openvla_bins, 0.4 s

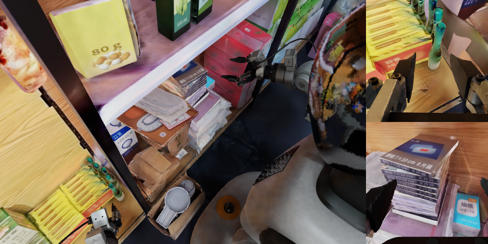R 165 -208 908, -87 -20 45, 42 -78 47, 92. L -273 306 850, -28 -27 92, 93 -31 19, 39. Camera 1118, 0 -53 -85

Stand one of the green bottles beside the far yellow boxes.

128 128 128 128 128 128 255 128 116 147 125 130 131 104
